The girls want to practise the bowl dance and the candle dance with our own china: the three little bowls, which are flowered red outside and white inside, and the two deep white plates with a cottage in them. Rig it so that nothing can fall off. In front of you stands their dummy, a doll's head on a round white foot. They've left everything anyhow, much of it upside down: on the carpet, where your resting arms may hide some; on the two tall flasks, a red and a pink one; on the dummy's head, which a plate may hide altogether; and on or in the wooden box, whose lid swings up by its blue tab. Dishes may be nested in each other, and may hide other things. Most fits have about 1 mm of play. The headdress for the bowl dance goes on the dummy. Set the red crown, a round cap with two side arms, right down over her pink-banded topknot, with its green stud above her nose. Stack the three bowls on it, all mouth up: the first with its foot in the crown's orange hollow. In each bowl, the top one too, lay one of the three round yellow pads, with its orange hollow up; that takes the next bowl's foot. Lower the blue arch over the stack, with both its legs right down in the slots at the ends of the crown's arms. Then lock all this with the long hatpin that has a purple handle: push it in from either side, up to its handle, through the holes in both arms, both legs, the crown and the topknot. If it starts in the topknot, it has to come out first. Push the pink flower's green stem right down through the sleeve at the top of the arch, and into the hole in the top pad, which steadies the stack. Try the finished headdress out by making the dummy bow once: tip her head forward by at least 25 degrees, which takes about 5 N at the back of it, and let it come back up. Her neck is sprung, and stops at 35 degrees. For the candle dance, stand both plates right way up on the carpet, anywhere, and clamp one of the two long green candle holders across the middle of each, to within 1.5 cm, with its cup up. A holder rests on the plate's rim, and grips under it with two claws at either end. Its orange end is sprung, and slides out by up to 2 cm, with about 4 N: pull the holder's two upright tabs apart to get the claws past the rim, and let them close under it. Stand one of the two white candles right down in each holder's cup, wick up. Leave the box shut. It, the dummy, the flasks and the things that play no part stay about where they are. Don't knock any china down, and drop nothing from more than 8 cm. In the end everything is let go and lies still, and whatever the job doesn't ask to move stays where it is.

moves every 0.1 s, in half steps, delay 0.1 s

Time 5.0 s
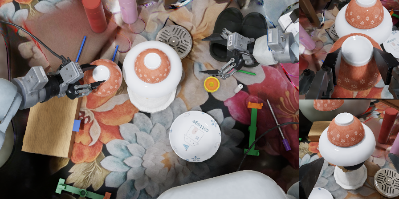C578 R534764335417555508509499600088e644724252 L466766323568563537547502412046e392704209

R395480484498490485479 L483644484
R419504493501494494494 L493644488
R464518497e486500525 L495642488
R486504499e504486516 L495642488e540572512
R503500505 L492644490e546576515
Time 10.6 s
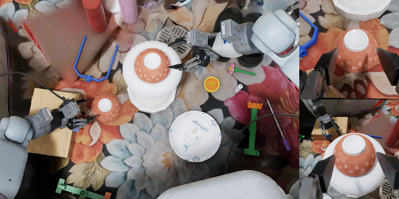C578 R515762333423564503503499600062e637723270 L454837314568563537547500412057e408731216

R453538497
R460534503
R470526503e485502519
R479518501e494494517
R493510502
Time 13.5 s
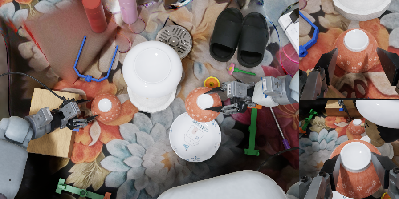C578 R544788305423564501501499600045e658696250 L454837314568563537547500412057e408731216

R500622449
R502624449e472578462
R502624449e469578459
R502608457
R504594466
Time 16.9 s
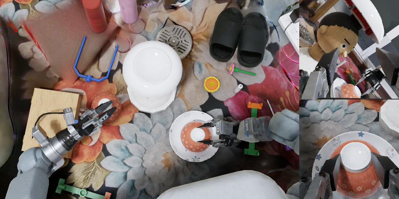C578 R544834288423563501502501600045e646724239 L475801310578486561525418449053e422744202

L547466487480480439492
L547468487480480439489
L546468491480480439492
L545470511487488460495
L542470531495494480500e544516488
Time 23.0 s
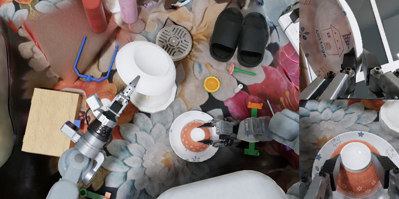C578 R544834288423563501502500600045e646724239 L495755319560472575497405468010e427741181

L490462481509514539491
L493466480509516539491
L493468478508516541491
L492464482510516542491
L492464482511516540491
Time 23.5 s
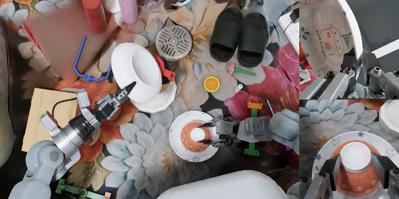C578 R544834288423563501502500600045e646724239 L492750314576495564527412461010e411727181

L492466482511516540491
L492474482511516540491
L492478482513516538491
L493486480515516539491
L492492482517516539491
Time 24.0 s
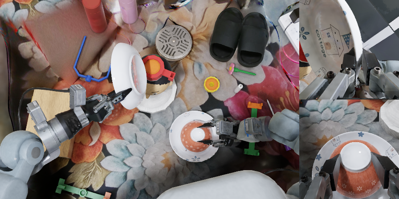C578 R544834288423563501502500600045e646724239 L489746308582519553550431448010e399711184

L492498482518516537491
L492504482520516536491
L493510480522518534491
L493514480522520534491
L492522482523518532491
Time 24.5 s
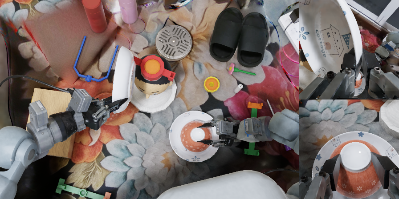C578 R544834288423563501502500600045e646724239 L486749303580540546560460430010e394699186

L495528480523518530491
L495532478524520529491
L496536476524520529491
L493536478523520530491
L494536476523520530491
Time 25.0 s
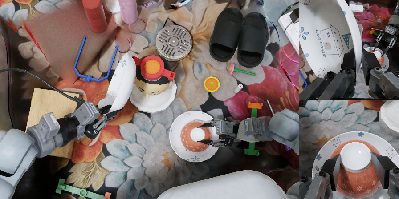C578 R544834288423563501502500600045e646724239 L483758298574553542552495415010e391692187

L495534478526518529491
L496536476524518529491
L496540474524520529491
L496542476524522529491
L496552474522522526491
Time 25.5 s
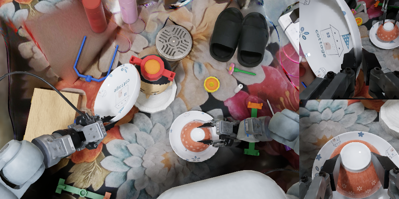C578 R544834288423563501502500600045e646724239 L480768293564564543533528410010e390687186

L496556476525524525491
L496566474523526522491
L496574476521526522491
L493584478522528520491
L493588478522528518491
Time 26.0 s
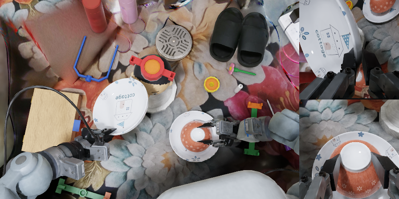C578 R544834288423563501502500600045e646724239 L478785286558569542500552415010e392692185

L489598477520530517491
L490604475519532517491
L489610477519532515491
L488612481519532513491
L487616478517534514491e537576501
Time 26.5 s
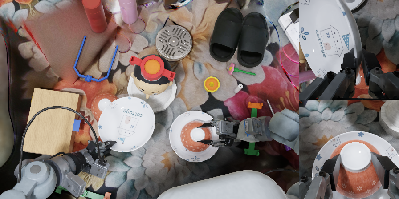C578 R544834288423563501502500600045e646724239 L476812279559571538466564432010e398708183

L486616480517534514491e537572509
L488614483518532513491
L486614480517534514491
L490594481514526512491
L493570488511518507491
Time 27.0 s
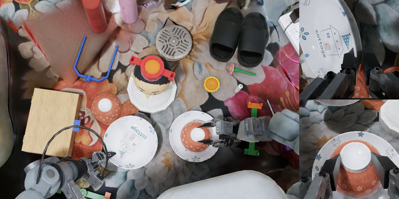C578 R544834288423563501502500600045e646724239 L473841273559575530438566458010e406723186

L499534498506510501491e503512523
L501508502e496500516
L504494507
L503494505
L505494503
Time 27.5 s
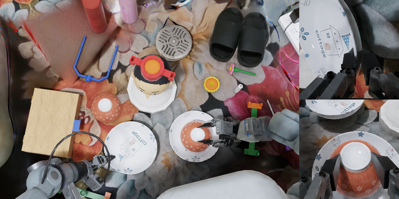C578 R544834288423563501502500600045e646724239 L472848271559575528433566465010e407727190

L505494503
L505494503
L505494505
L505512505
L501530504505500497491
L501532502
L500526500
L501512504
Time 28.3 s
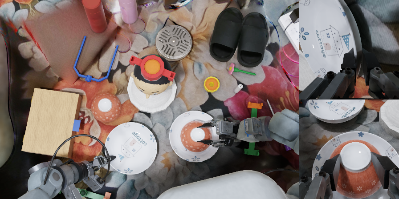C578 R544834288423563501502500600045e646724239 L472853271560574530434567466010e409730191

L503502505
hold
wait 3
L504498501500500500514
L506496501500500500508
L489476493500500500506
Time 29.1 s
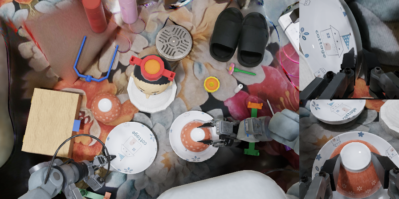C578 R544834288423563501502500600045e646724239 L472854272560574530434567466014e410730192

L469462484
L460456480
L500500500
L500500500
L499494496
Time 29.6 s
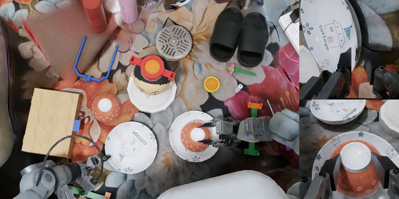C578 R544834288423563501502500600045e646724239 L468848271560574531435568466017e406725190

L485494494
L499500494
L501502494
L501502494
L488466491496498499500
L478432490490494498500
L496406524474484489500
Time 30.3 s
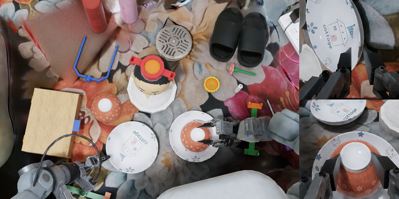C578 R544834288423563501502500600045e646724239 L466843270560574530436567464017e404723190

L529392557457476481500
L545384583456476479500e483494553
L539386592458476479500e485498568
L531400590457478481500
L528408597459478484500
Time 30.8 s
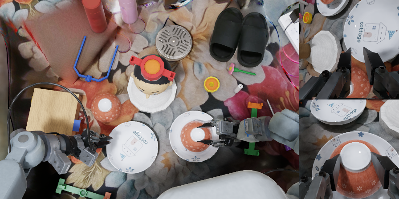C578 R544834288423563501502500600045e646724239 L472817286568572515459554426017e400718199

L521418608462478487495
L513424614466480488495
L508430619468480486493
L501436622470480488495
L499438623470480488495
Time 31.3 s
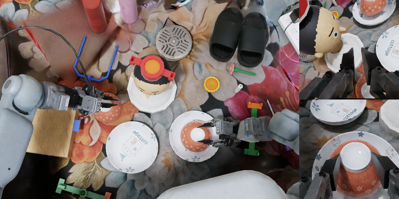C578 R544834288423563501502500600045e646724239 L478796313576565505481529406011e405725223

L502436626470480487500
L501438624468480488493
L501438624468480488495e544460630
L517472589480486491500e533462592
L527512548488492499500
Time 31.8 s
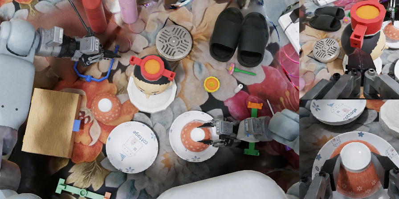C578 R544834288423563501502500600045e646724239 L481780344583556501499504400000e416723251

L522524510492498500500
L508508502
L494500501
hold
hold
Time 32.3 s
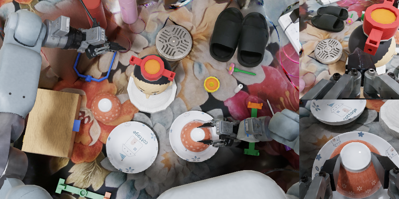C578 R544834288423563501502500600045e646724239 L485782348583556501501500400000e419722258

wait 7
L519514498
L538528497
L547534495
L543530494e507500506
L519518490500498500500e489492495
L500512482500496502500
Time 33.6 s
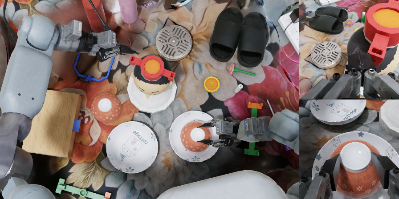C578 R544834288423563501502500600045e646724239 L493788347583555501501500400000e421723257

L487504476500488502500
L489504469500484500500
L491500461500482498500
L494498459500478498500
L501498455500478500500
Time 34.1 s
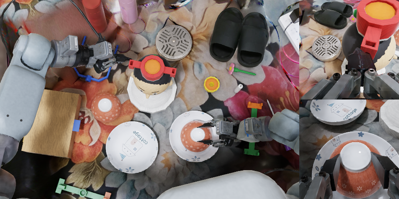C578 R544834288423563501502500600045e646724239 L488789341582556513515500401000e412724244

L506498452500478500500
L514496452500478498500
L516498450499478498500
L522498452499480498500
L525496457500480498500
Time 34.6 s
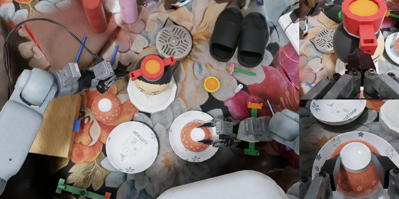C578 R544834288423563501502500600045e646724239 L488789331577556530537500407000e403723224

L528496460500478500500
L530498462500478500500
L535496465500478498500
L537498468499478498500
L540498473499478498500
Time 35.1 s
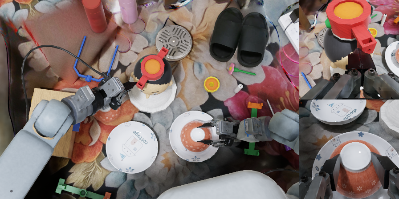C578 R544834288423563501502500600045e646724239 L493789323568556547556501417000e402723210

L539498477500478498500
L542498481500478498500
L545498484499478498500
L546498491499478498500
L545498494499478498500
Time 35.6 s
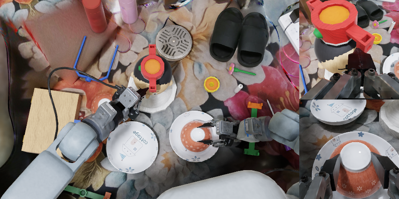C578 R544834288423563501502500600045e646724239 L502789320557556560572501431000e406728203

L543498500499476498500
L544498505499476498500
L541498508499478498500
L536500511500478500500
L532502512500480500500e544536513
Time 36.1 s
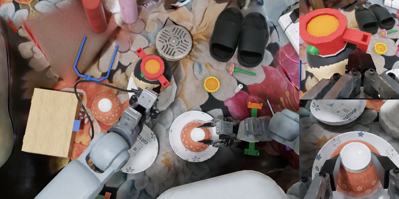C578 R544834288423563501502500600045e646724239 L510788322543556571586501448000e418740201

L530504512499484498500e537530517
L523502516500486500500
L519502517500486500500
L516504512498488500500
L510506509498490500500e518512521
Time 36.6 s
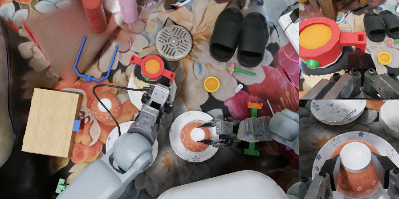C578 R544834288423563501502500600045e646724239 L516788326532555577592501461000e428748204

L508504508500490500500e510508525
L509502513500490502500
L511502507
L506502501
hold
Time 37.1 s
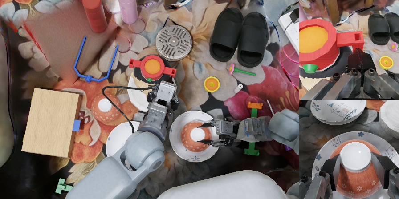C578 R544834288423563501502500600045e646724239 L518788328526555579595500468000e433751207

hold
hold
hold
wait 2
R489480503491506510490 L494478476501502496500
R478460507482514522490 L485458451504504493500
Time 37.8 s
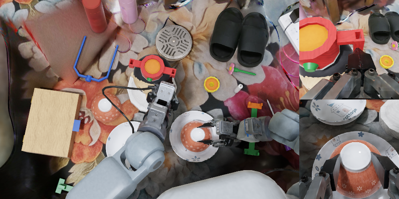C578 R543834288422562501503502600045e646724239 L517788327526556579595500468000e431749205

R470442513476520531490 L473468415510510469514
R468436513469524536490 L467488393514518450508
R465432516468524537490 L449516380515520446510
R464432514468524537490 L450520383516520444505
R464430514466526537490 L445532379513520446510
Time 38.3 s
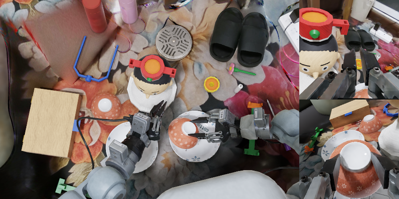C578 R534817292407536505517530594045e644727236 L511781305554529579583470454010e411730187

R464430512466526537490 L444534383513522446508
R462430511468524539490 L448536386515520446512
R460428511467524541490 L449540389515520446509e555548470
R462430511466524539490 L488532441508514467506e564558473
R463430509466524537490 L511514497505504481500e560552482
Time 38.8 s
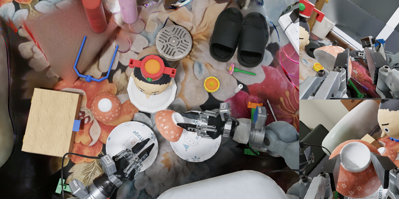C578 R523798296403505522520564574045e640732229 L502786278573486567550444434024e411727180

R468442506476518531490e473520452 L513500514502500492500
R475454502482514522490e475516459 L502498507
R491476504491508512490
R496490499 Le512504486
Le512504486
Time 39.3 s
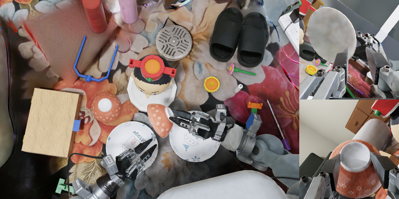C578 R517787297407491535514579560045e635736220 L504786279573481566545442433025e418733178

hold
hold
hold
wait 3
L517496514502498500500
L532494528
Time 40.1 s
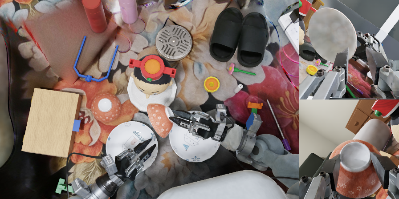C578 R517787297407490535514579560045e635736220 L504787279573481566546442433025e420734176

L533488533
L528488529e533522490
L521490522e535520484
L512490517
L506496510
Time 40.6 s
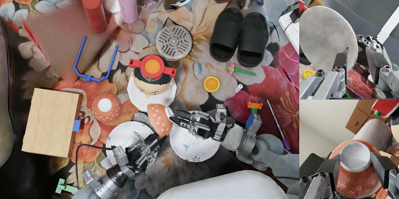C578 R517787297407490535514579560045e635736220 L511785285573481566546442432025e426738176

L503498505
L500498502502498500474
L500498502502498500474
L500500502500498500484
hold
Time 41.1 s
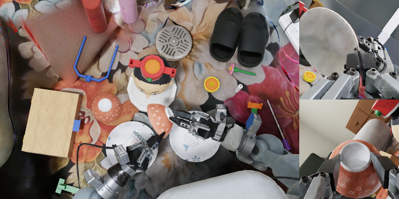C578 R517787297407490535514579560045e635736220 L512784286572480567547443433003e426739175

hold
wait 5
R500500500500500500516
R500500500500500500516
R500500500500500500514
R500500500498500500505
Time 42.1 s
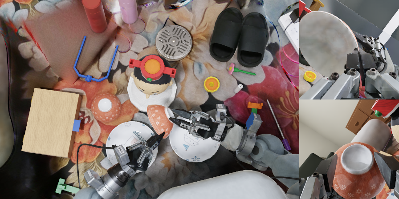C578 R517787297407490535514579560057e635736220 L512785286572481567547443433003e427739175

hold
hold
R501502496
R526506488
R550508479
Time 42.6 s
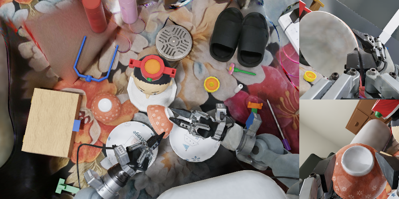C578 R518786297407490535514579560060e635736220 L512785286572481567547443433002e427739175

R559512477
R555512478
R532508487
R512506495
hold
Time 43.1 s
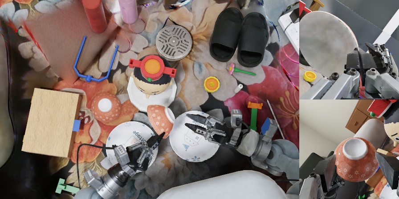C578 R529787294407491535514579559060e640730219 L512785286572481567547443433002e426738176

hold
R517524514504498483500 L497484512507508514498
R534546531507496465500 L493468521514516528498
R553562552508494449500 L485446537523524541498
R558568559510492441500 L485434544527528548498
R562570565511492439507 L482428547529528548498e438458544
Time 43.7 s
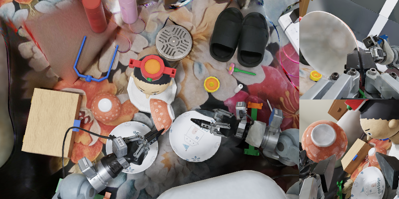C578 R537799301407517532534570563060e646724224 L511779289583492555548461421002e417733181

R561572562511492439507 L485426546529528548498e448462545
R561572562511492439507 L485432544529528548498
R561572562511492439500 L485434546531528549498
R561572562511492439500 L485444546529528548498
R561574562511492439500 L485450546529528548498
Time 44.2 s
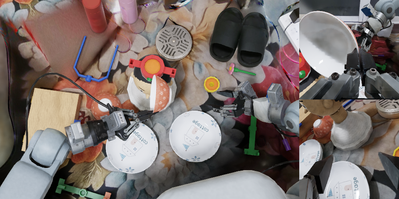C578 R555820317429563530561534571068e651718237 L508765299592522532533501406002e404724194

R557574563510492441505e474536537 L483460545529528548498
R553576562510494443505e463546540 L485468544529528550498
R522566546506498467500 L487478546529526550498
R495556530501498486500 L489482545527528548498
R497536512 L487494544527528548498
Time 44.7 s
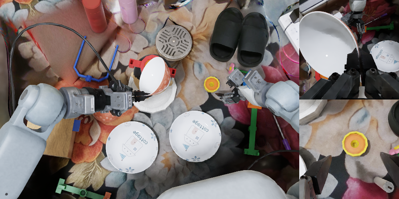C578 R566838331460585534565500576072e645725246 L504759309580557519499532405002e401721214

R503514505 L486500548527528548498
R504504501 L487508544527528548498
L487514544527528548498
Re505490512 L486518540525528549498
Re507488514 L488518542525528547498
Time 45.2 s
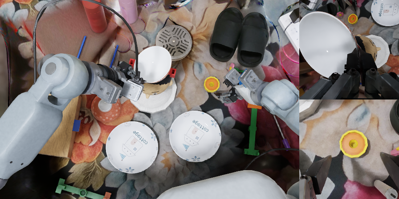C578 R565841332461586533565500576072e642728247 L500763318552584518458543420002e403718235

L489516538524526543498e507456572
L490516533521522540498e505450565
L492530525516516527498
L501544513507508512498
L497534503501502506498
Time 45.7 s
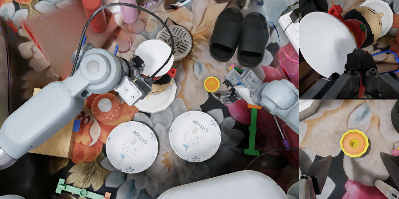C578 R566841332461586533565500576072e643727249 L497769326527593526431538439002e406711250

Re504492507 L501512502e499490506
Re504492507 L501498504e495486505
L499496506
L497498505
L499498506
